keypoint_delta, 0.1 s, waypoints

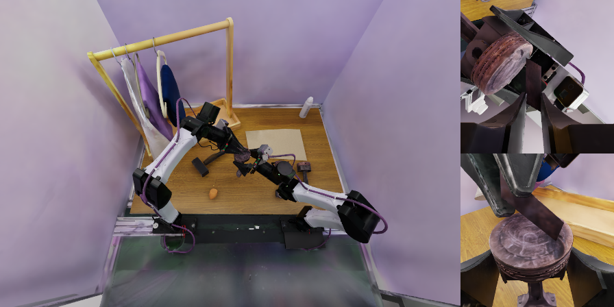R 46 736 395, -81 -13 58, 58 1 81, 71. L 46 665 387, 83 55 -7, 52 -73 44, 16. Camera 976, 0 87 49, 100 0 0

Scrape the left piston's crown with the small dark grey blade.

R498494499524492530477489465 L508488499489516499506492513
